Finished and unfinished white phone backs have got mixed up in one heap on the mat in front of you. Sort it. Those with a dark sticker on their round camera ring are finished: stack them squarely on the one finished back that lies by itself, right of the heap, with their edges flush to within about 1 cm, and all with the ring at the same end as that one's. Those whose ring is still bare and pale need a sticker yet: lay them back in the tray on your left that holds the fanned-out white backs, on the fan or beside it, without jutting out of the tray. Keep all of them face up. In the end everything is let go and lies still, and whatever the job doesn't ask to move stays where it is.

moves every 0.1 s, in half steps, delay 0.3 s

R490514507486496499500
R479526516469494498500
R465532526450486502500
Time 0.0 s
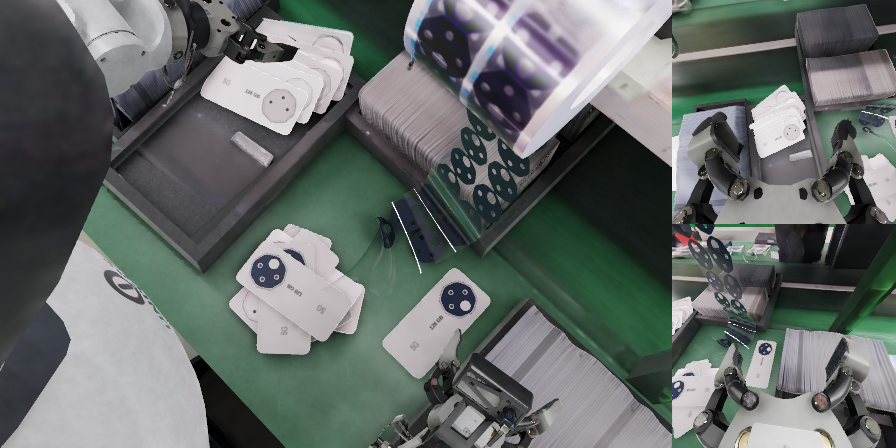C570 R544684276558528576580500439121e466659163 L481676386562557553563504422120e366665327

R454534533437482508500
R453528534433476515500
R453522540431472519500
R455516540429468523500e696534628
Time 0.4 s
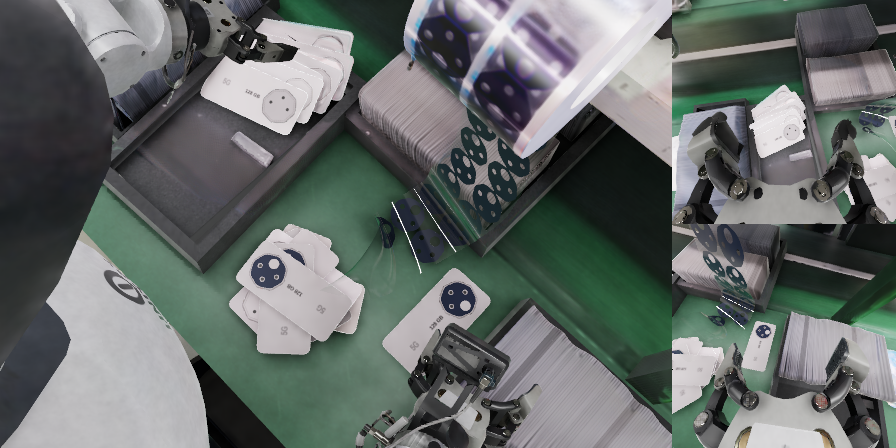C570 R539692278552551568583486447121e474663166 L481676386562557553563504422120e366665327

R453516540428466527500e872364633
R458518535429458526500e860286652
R460542504409454531500e802246686
R460566485399444526469e721276704
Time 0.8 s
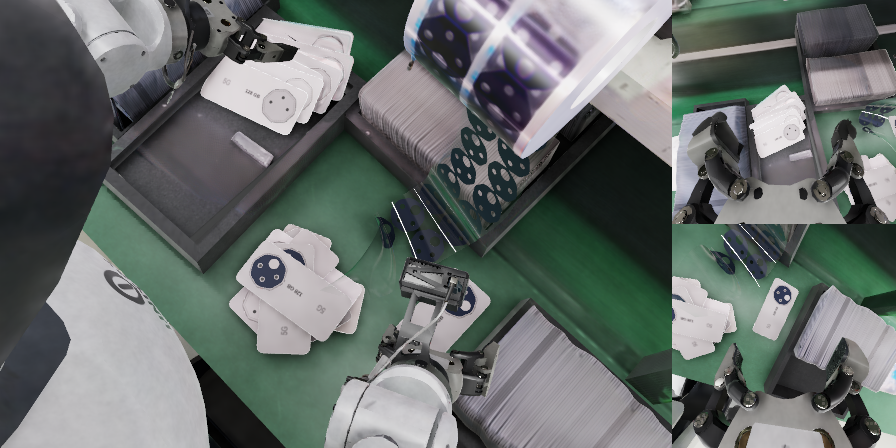C570 R526698285529584545594483472121e500670183 L481676386562557553563504422120e366665327

R460576482396432518469e655304721
R446580497415416501479e592348719
R427576523444400488495e534396709
R415568546473400484500e486442676
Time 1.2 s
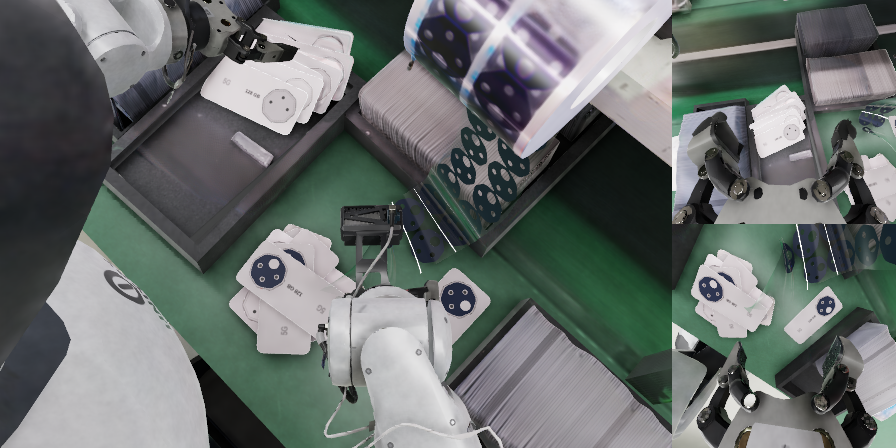C570 R509702295502596529600496505103e533655205 L481676386562557553563504422120e366665327

R404556551493418490500
R420540540500444497500
R436530528500460500500
R471516515500480500500e487482539
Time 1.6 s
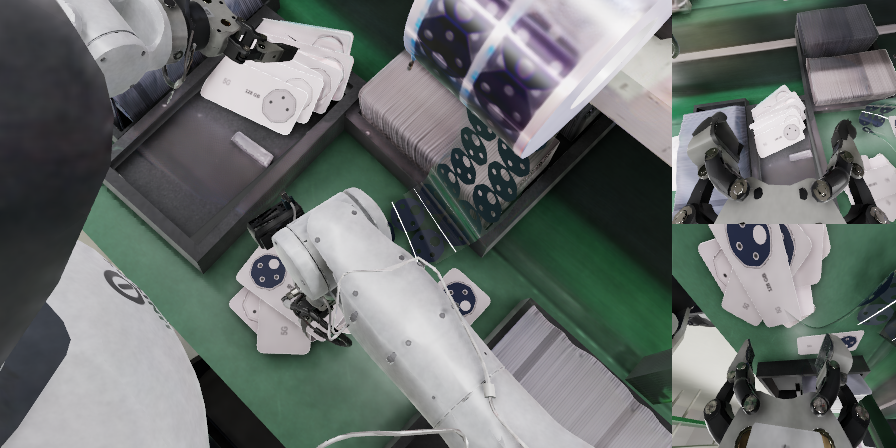C570 R493715300499600498577502563090e540640238 L481676386562557553563504422120e366665327

R490506504500494500500e497478521
R507498502
hold
hold
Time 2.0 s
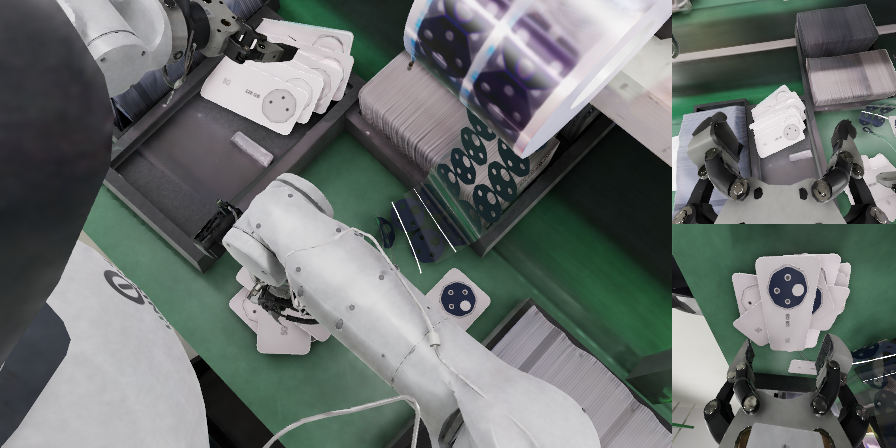C570 R483721304499600498560502580090e534640249 L481676386562557553563504422120e366665327

hold
R513518491
R526538482
R535546474497498500500
R533542473e515488487
R521530484e510484499
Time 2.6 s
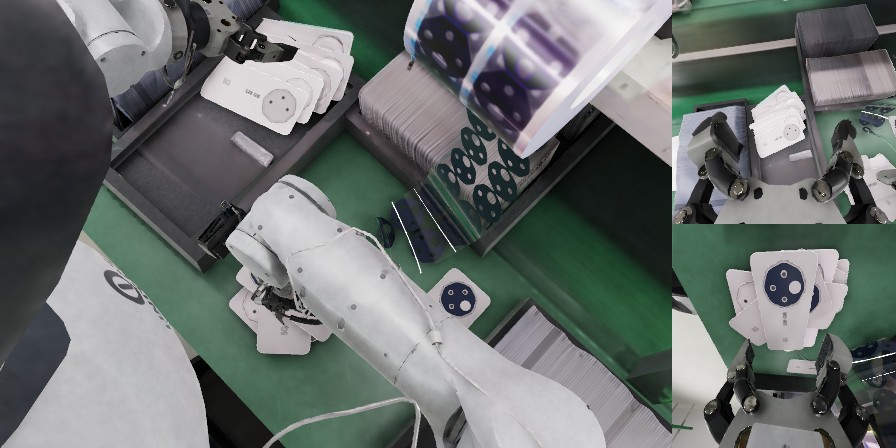C570 R484721304500600498560502580090e534639249 L481676386562557553563504422120e366665327

R513520494
R504512499
R500508500
R500506500500500500473
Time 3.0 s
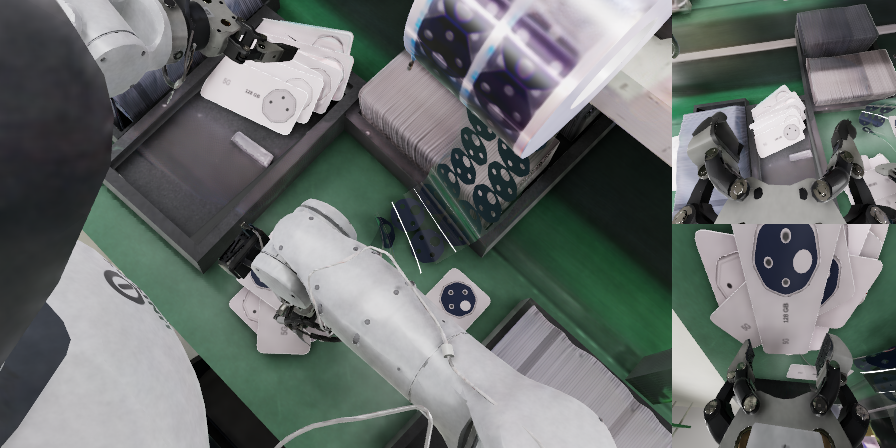C570 R489729300499600497559503581090e537638247 L481676386562557553563504422120e366665327

R500504500500500500473
R500502500500500500482e501486510
R499500501501500499494e502482511
R501490501501498499494
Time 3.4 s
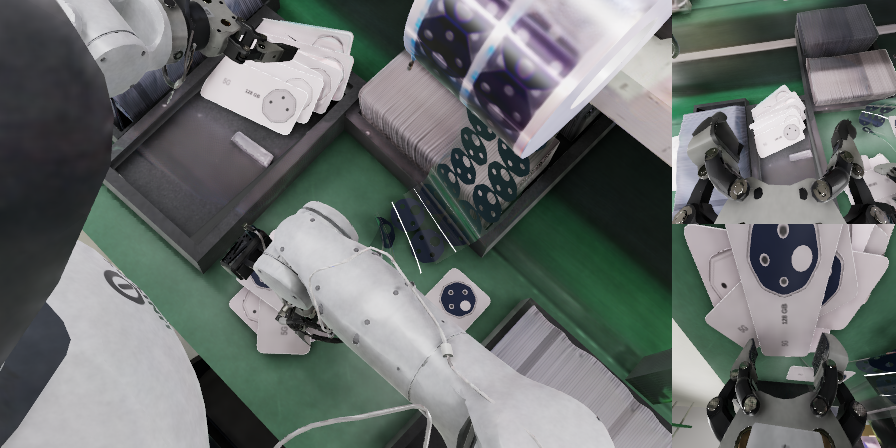C570 R490731300500600497559503580082e536639247 L481676386562557553563504422120e366665327

R500480500500500500494
R501484501500500500504
R501494501
hold
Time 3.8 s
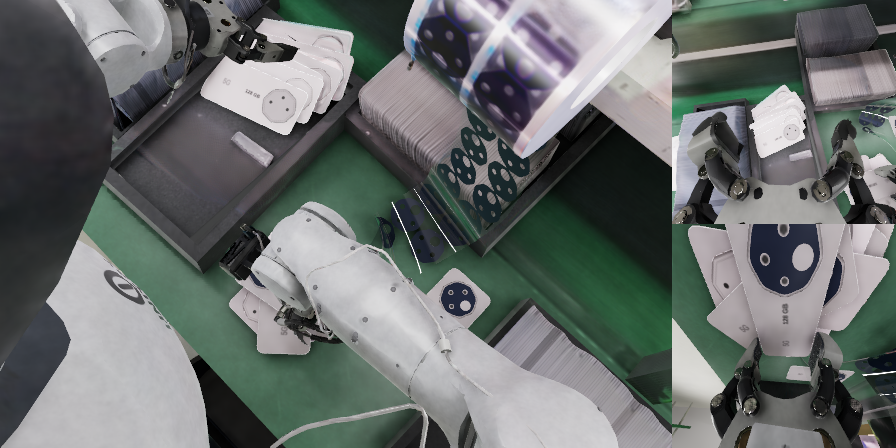C570 R489730300500600497559502581070e537637248 L481676386562557553563504422120e366665327

hold
R510484496
R519470494
R549470486500528500500
R569480478500552500500
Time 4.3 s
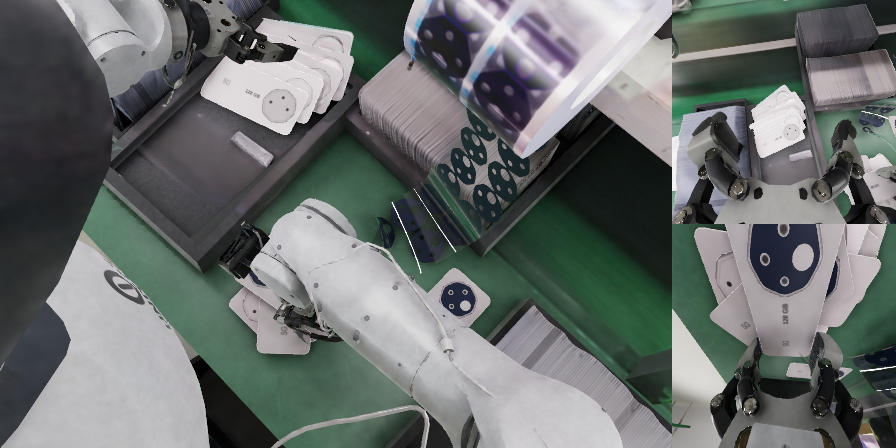C570 R489729300500600497559502581070e537636248 L481676386562557553563504422120e366665327

R572490476500576500500
R559496479500588500500
R551500479500592500500
R551500479500592500500
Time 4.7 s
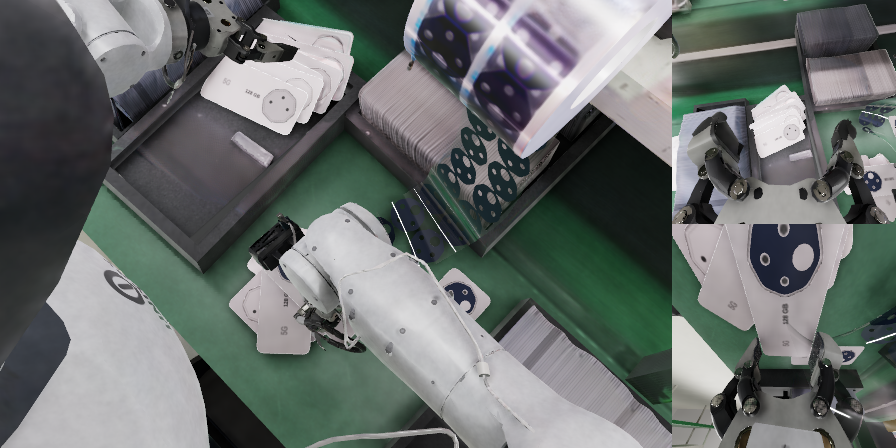C570 R499724297500600498577502563070e542633240 L481676386562557553563504422120e366665327

R549500480501592501500
R549502480501590501500
R546504480500584503500
R543506483499578501500
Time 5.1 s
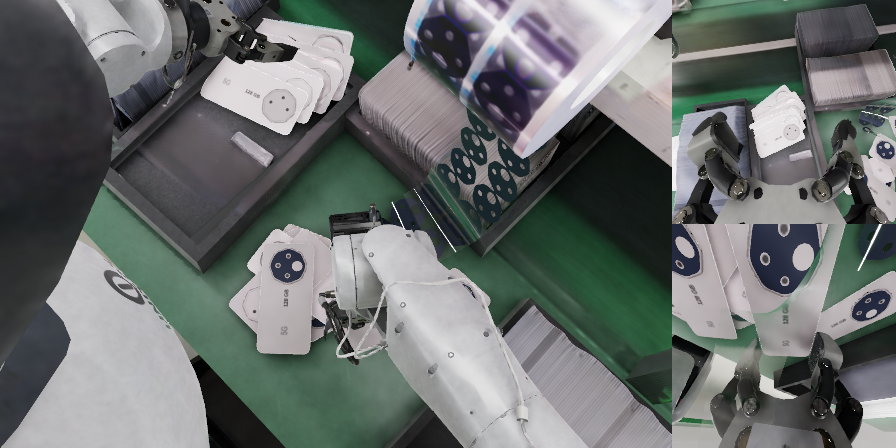C570 R510723294499600499600501502070e545636229 L481676386562557553563504422120e366665327

R545514484500552500500
R546522483500528500500
R536536484500528500500
R526546490500536500500
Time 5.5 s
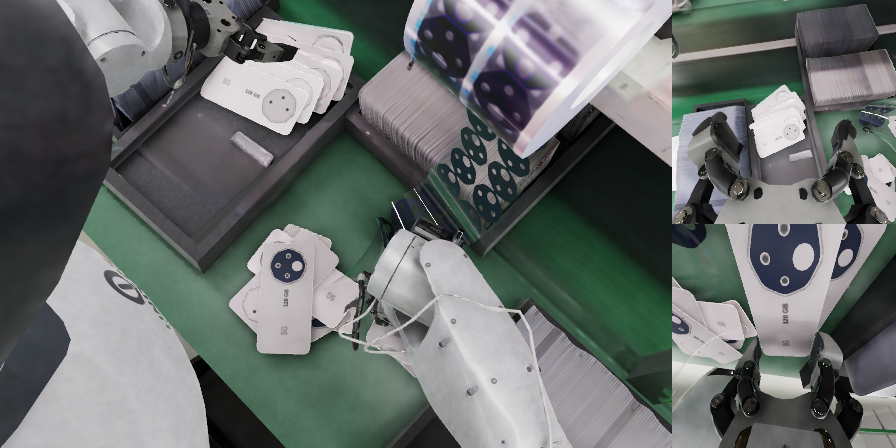C570 R519724291498600500585502448070e545640220 L481676386562557553563504422120e366665327

R509542492499526501500
R502530496499514501500
R496514501
R497504500
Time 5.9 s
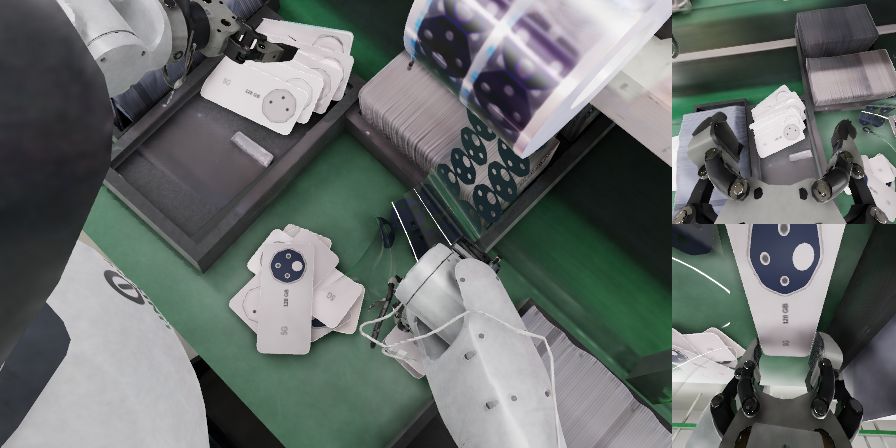C570 R526731289498600501572502431070e543644216 L481676386562557553563504422120e366665327

hold
hold
hold
hold
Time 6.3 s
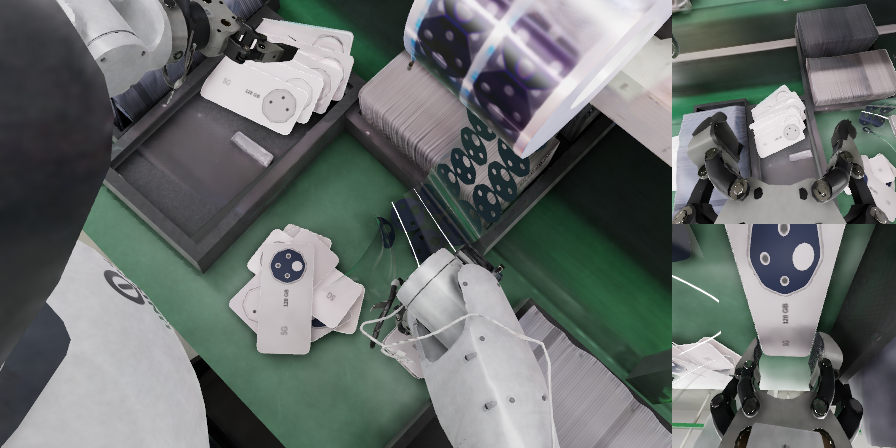C570 R526734289497600500570502428070e542646215 L481676386562557553563504422120e366665327

R500500503500500500514
R500500503500500500512
R500498500500500500509
hold
R500482500500492500500
R501468499500482500500
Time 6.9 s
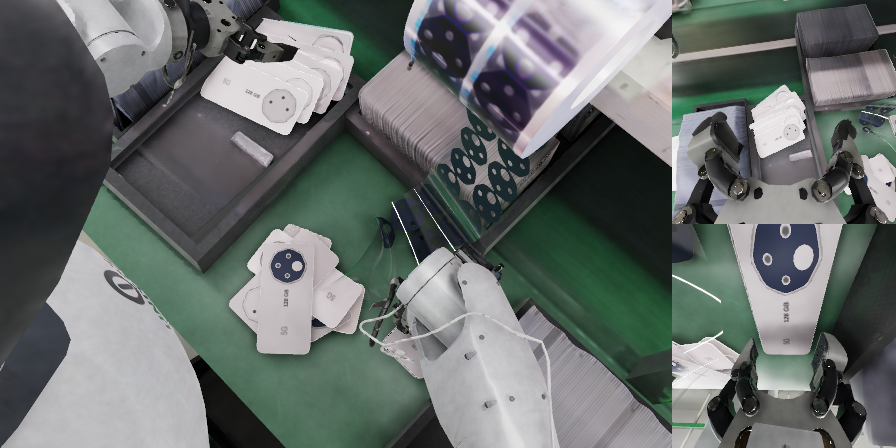C570 R526734289497600501569502428080e542646216 L481676386562557553563504422120e366665327

R484444509501462499500
R464428514500446497500
R419446530501462499509
R387474539501484499509
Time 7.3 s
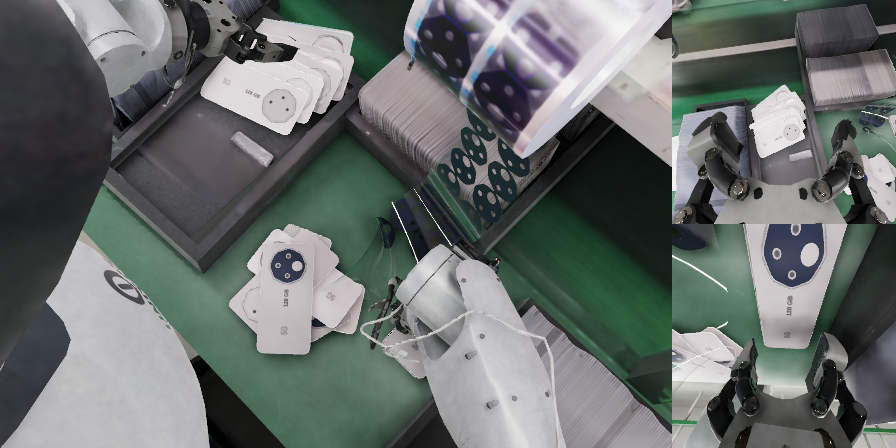C570 R525729289497600500576502435081e543643217 L481676386562557553563504422120e366665327

R362496538500478500506
R359500538500466500500
R365500535500454503500
R375500534500444506500e462498593
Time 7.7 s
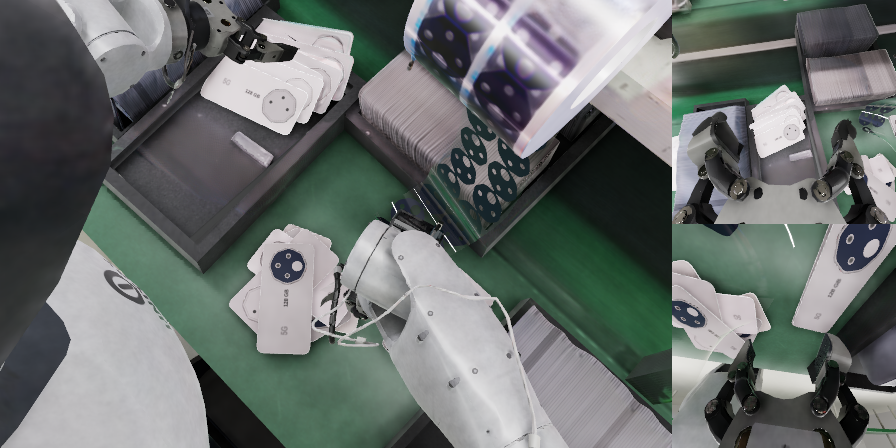C570 R512721293498600500587501451088e544639224 L481676386562557553563504422120e366665327

R414500527500452500500e476478581
R444498521500466497500
R472500511501484499500
R490500504
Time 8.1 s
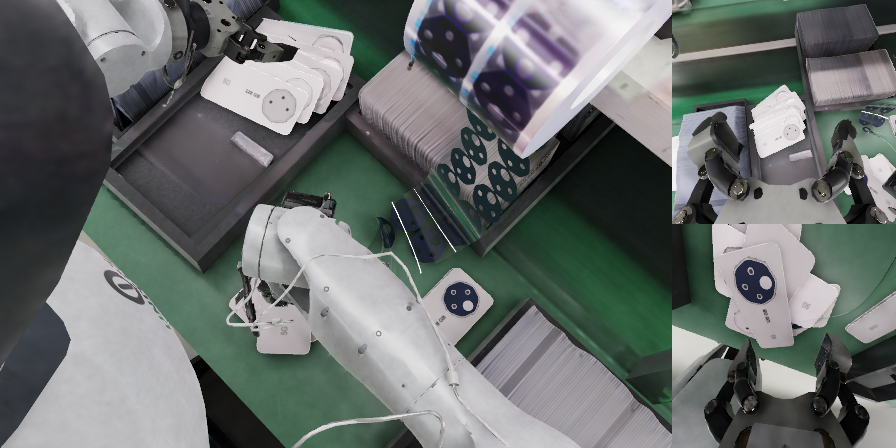C570 R483721300497600499599503484089e535646241 L481676386562557553563504422120e366665327

hold
hold
hold
hold
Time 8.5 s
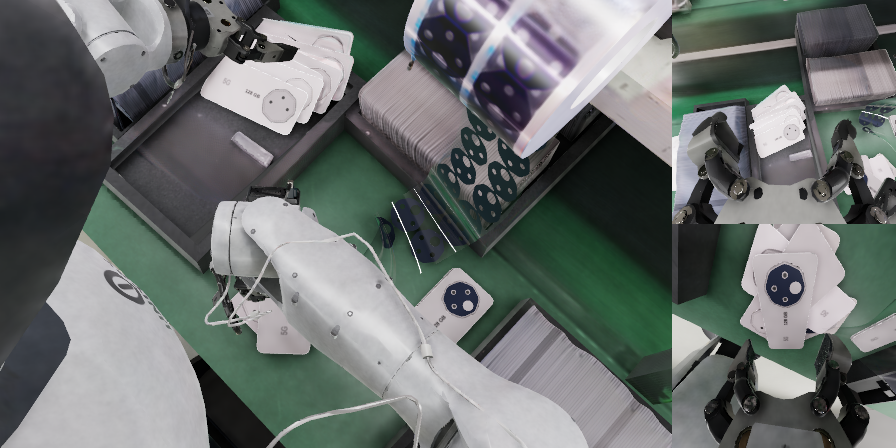C570 R478721302498600499600502495089e533645247 L481676386562557553563504422120e366665327

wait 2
R498520486
R496540471499498501500
R495548459
R495542461
R497530476e500506492
R498520489e499500501
R503512500
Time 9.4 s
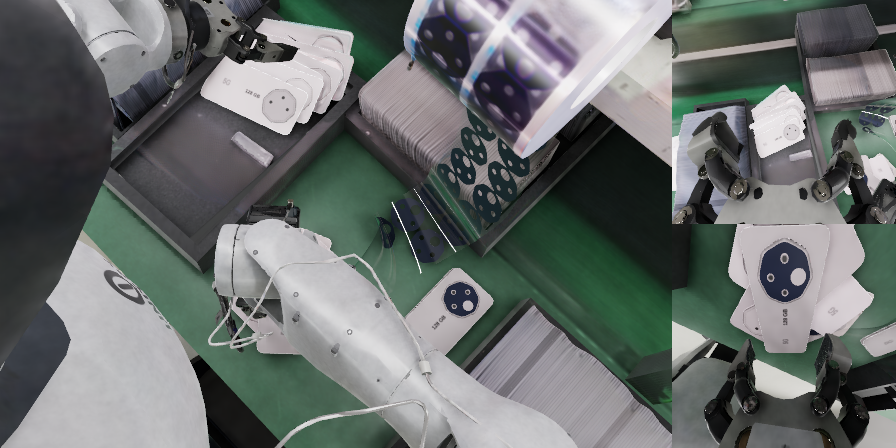C570 R477728297498600499600502496089e533648244 L481676386562557553563504422120e366665327

R500508503
R497504500500500500474
R497502500500500500474
R497500500500498500483
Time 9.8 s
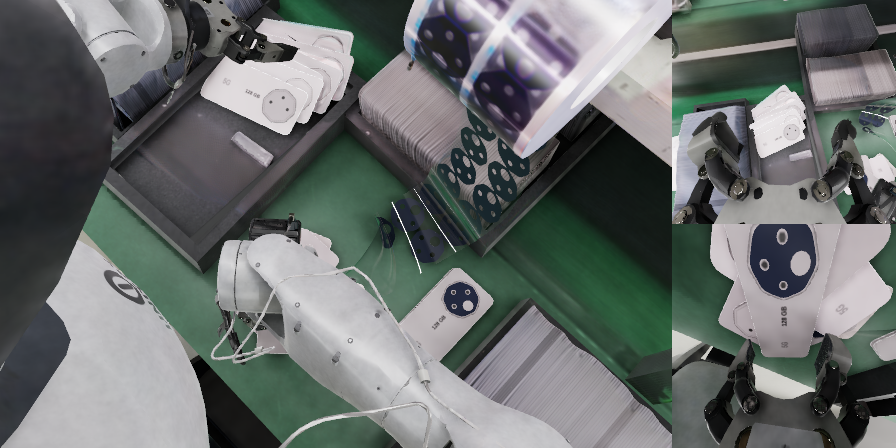C570 R478732295498600499600502495089e533648242 L481676386562557553563504422120e366665327

R497498500500498500494
R497490500500500500494
R499480501500500500494
R500484503500500500504
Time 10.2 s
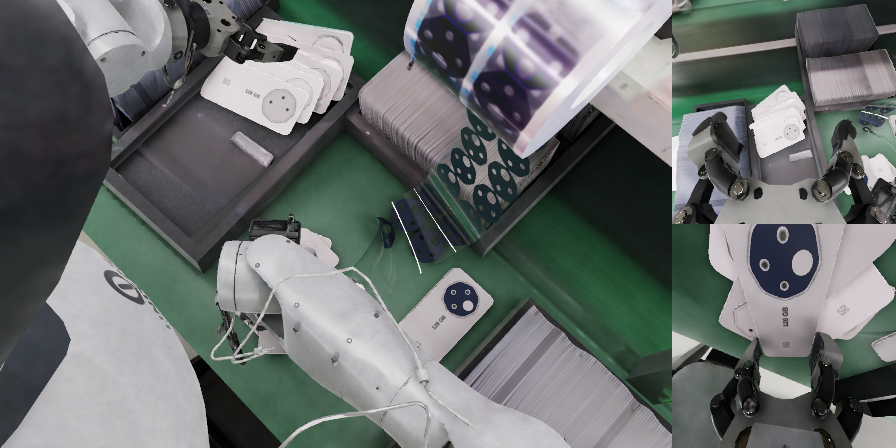C570 R478732295498600499600502495070e533649242 L481676386562557553563504422120e366665327

R501492504
hold
hold
hold
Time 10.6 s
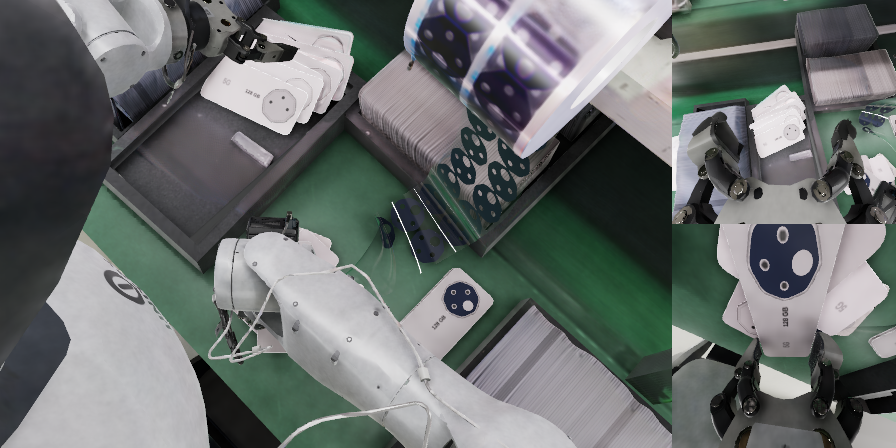C570 R477730295498600499600502496070e533647243 L481676386562557553563504422120e366665327

R506482500
R513466499
R555466496501512499500
R594474491501524499500
R628486484500554500500
R638494483500576500500
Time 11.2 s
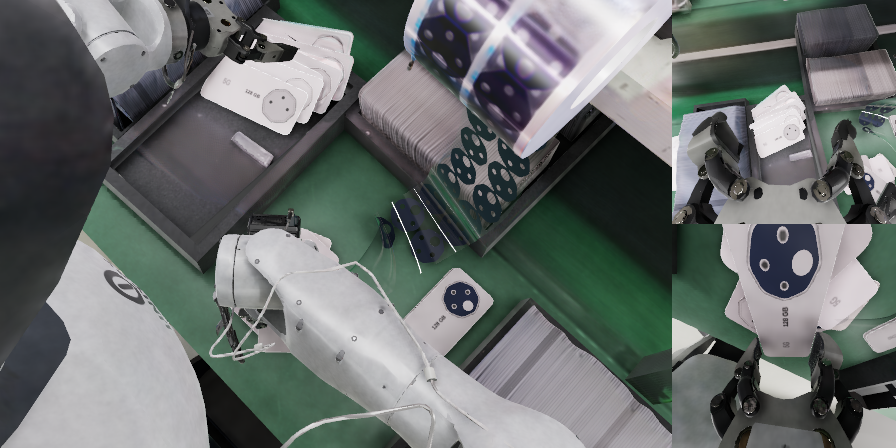C570 R479726295498600498600502495070e535645241 L481676386562557553563504422120e366665327

R636500480500566500500
R623502481500546500500
R606512486500532500500
R591522488500524500500
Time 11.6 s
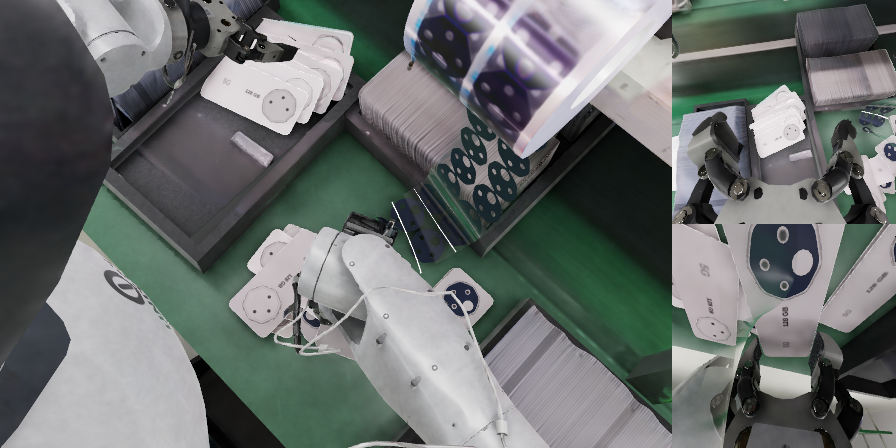C570 R503723293498600499591502458070e542643227 L481676386562557553563504422120e366665327

R559534488500528500500
R536544492499534499500
R510540493499524501500
R500528497499512501500
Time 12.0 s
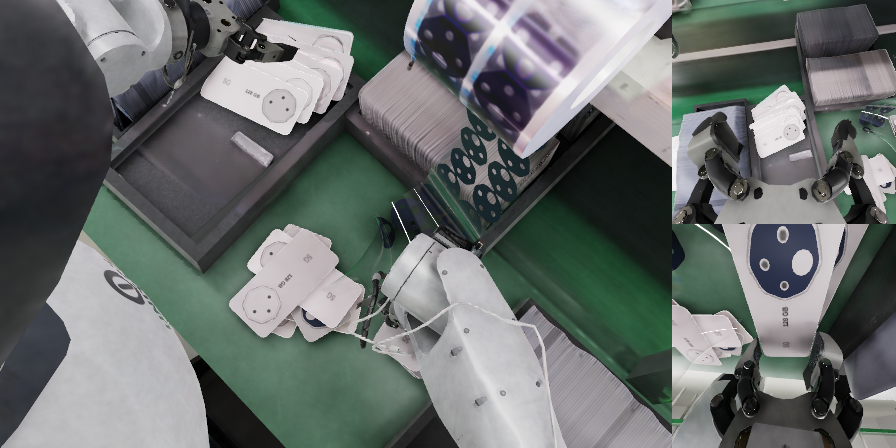C570 R523726291498600501579502439070e544643217 L481676386562557553563504422120e366665327

R499514499
R500506500
hold
hold
